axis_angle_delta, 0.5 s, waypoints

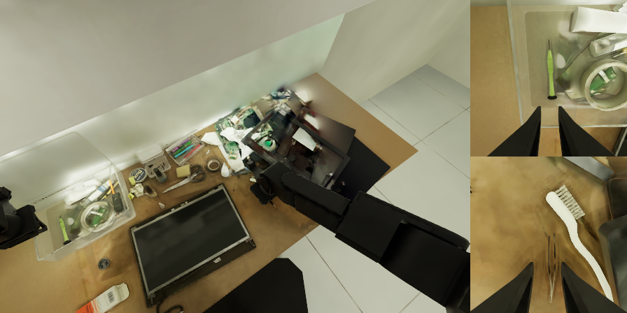R 460 -72 20, 6 4 -100, 60 -80 0, 31. L 330 557 106, 12 8 -99, 54 -84 0, 19. Base. Camera 217 26 694, 50 0 -86, 0 -100 0

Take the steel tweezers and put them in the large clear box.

right position: -0.1 -0.1 -0.4; rotation: -0.74 0.58 -0.34 0.3; gripper: 3.2
left position: 0.0 0.0 0.0; rotation: -0.67 -0.72 -0.18 0.1; gripper: 2.0
